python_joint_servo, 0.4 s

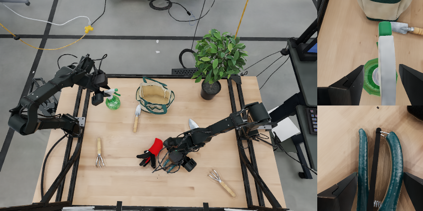R joints 15 108 58 -12 -14 -25, -144 -71 17, -35 37 -86, 73 69 0, 52. L joints 62 66 50 -52 26 46, 181 275 152, 8 -56 -82, -98 -17 2, 39. Camera -291 4 1015, 42 1 -91, 1 -100 0
right.servo_j([0.257, 1.893, 1.009, -0.202, -0.252, -0.440])
right.gripper.move(0.052)
left.servo_j([1.075, 1.153, 0.877, -0.905, 0.461, 0.796])
left.gripper.move(0.039)

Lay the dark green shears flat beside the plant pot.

right.servo_j([0.257, 1.845, 1.042, -0.283, -0.249, -0.442])
right.gripper.move(0.011)
left.servo_j([1.110, 1.135, 0.916, -0.980, 0.474, 0.832])
left.gripper.move(0.040)
